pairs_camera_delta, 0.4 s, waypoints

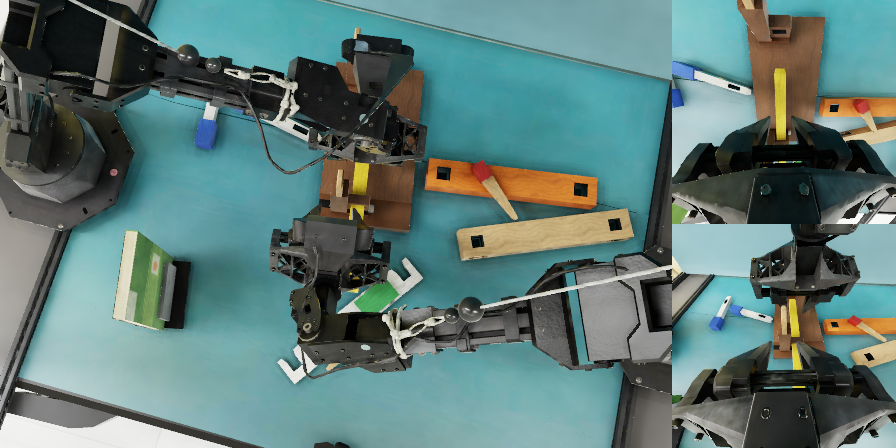R 0 -15 890, 10 -72 69, 99 11 -3, 41. L 41 -111 937, 3 1 100, 99 11 -3, 33. Camera 979, 0 -23 -97

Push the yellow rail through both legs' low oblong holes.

R: position x=+3 y=-18 z=+15 rotation rx=+0.1 ry=-0.5 rz=+0.2 grip=+1 | L: position x=+0 y=+0 z=+24 rotation rx=+0.0 ry=-0.4 rz=+0.1 grip=+1
